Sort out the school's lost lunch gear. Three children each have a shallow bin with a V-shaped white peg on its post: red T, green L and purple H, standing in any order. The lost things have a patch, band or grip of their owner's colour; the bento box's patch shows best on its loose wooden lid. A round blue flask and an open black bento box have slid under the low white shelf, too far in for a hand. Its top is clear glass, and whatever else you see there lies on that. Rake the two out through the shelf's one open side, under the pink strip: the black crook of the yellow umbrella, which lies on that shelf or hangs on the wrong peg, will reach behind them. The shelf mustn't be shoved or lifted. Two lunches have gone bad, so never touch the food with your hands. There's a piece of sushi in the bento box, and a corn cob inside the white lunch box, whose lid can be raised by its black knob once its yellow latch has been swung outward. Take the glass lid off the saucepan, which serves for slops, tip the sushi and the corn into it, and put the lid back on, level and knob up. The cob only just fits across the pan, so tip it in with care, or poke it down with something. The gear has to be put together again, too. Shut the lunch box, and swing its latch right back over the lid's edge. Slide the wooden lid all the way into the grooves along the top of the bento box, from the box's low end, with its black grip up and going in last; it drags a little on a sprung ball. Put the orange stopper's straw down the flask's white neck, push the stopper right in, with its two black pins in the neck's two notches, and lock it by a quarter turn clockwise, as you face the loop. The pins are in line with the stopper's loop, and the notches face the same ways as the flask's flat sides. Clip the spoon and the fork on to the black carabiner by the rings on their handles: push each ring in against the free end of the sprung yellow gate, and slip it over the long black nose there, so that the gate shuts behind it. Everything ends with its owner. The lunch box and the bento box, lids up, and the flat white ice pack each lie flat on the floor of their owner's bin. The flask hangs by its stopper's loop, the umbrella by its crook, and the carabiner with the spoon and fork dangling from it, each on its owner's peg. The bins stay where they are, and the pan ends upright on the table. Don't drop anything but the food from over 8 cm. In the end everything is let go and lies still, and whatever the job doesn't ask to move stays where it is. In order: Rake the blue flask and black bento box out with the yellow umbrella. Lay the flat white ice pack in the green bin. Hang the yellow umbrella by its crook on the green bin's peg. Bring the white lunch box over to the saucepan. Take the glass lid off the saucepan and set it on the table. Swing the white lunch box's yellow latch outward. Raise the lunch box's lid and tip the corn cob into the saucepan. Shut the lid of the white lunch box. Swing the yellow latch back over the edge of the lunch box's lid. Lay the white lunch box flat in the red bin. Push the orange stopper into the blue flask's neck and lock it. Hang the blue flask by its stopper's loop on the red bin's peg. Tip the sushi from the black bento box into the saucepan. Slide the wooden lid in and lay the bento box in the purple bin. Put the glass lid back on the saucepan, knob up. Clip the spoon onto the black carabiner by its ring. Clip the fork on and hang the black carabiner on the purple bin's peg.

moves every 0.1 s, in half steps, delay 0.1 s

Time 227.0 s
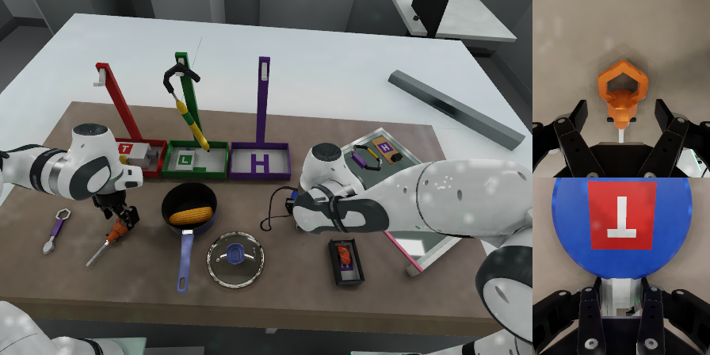C555 R542711354500600500598500479039e589573273 L397705344489596475590499456082e392570267

L515528522443502529500
L515530522443502529500
L517532521447504523500
L519534520450504520500
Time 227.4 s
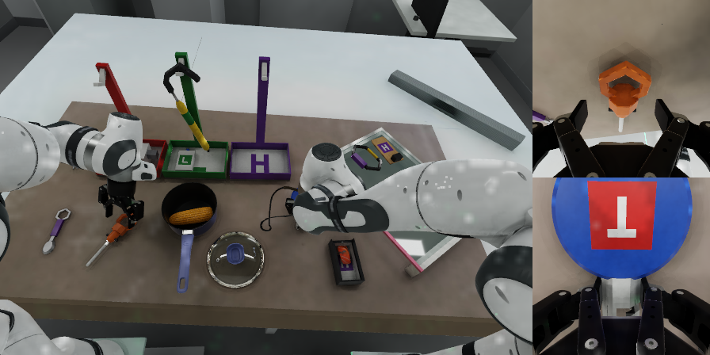C555 R542711354500600500598500479039e589573273 L397704345475584452590502457082e404574282

L519536516462504513500
L519536514473502507500
L520532512482502499500
L522526506487502494500
